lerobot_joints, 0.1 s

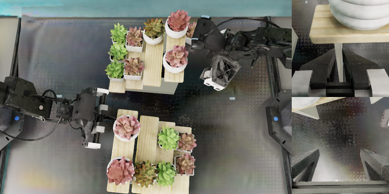R joints -23 -13 38 2 44 -5, 130 -160 147, 12 32 -94, 95 -32 1, 60. L joints -4 1 59 3 -38 -1, -30 64 122, -8 -92 -39, -100 9 0, 7. Camera -166 21 811, 29 -2 -96, 1 -100 2
{"right_j1.pos": -22.6, "right_j2.pos": -12.9, "right_j3.pos": 38.1, "right_j4.pos": 1.7, "right_j5.pos": 44.4, "right_j6.pos": -5.2, "right_grip.pos": 98, "left_j1.pos": -3.5, "left_j2.pos": 0.5, "left_j3.pos": 59.5, "left_j4.pos": 3.2, "left_j5.pos": -37.6, "left_j6.pos": -1.3, "left_grip.pos": 11}

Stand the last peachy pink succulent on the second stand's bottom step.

{"right_j1.pos": -28.4, "right_j2.pos": -10.8, "right_j3.pos": 37.1, "right_j4.pos": 2.9, "right_j5.pos": 43.3, "right_j6.pos": -7.6, "right_grip.pos": 99, "left_j1.pos": -3.5, "left_j2.pos": 0.5, "left_j3.pos": 59.5, "left_j4.pos": 3.2, "left_j5.pos": -37.6, "left_j6.pos": -1.3, "left_grip.pos": 0}
